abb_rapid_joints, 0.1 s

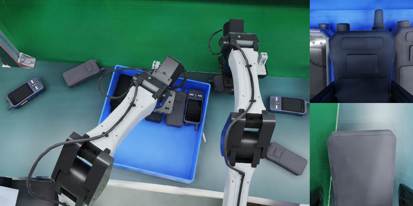R joints 0 148 136 -77 12 80, 499 -250 23, 1 -20 -98, -99 -15 2, 79. L joints -30 123 98 -54 -4 -20, 401 -9 50, 20 -3 -98, -17 -98 -1, 54. Camera 99 -20 949, 32 2 -95, 5 -100 0
T_ROB_R: MoveAbsJ [-0.5,147.6,135.7,-77.0,11.6,80.2], vmax, fine, tool0;
T_ROB_R: g_MoveTo 78.8;
T_ROB_L: MoveAbsJ [-30.1,122.9,98.2,-54.4,-4.4,-19.9], vmax, fine, tool0;
T_ROB_L: g_MoveTo 53.7;

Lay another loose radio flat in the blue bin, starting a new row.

T_ROB_R: MoveAbsJ [-0.7,148.5,137.4,-78.2,12.1,79.0], vmax, fine, tool0;
T_ROB_R: g_MoveTo 80.1;
T_ROB_L: MoveAbsJ [-30.1,123.0,98.3,-54.4,-4.3,-19.5], vmax, fine, tool0;
T_ROB_L: g_MoveTo 38.0;
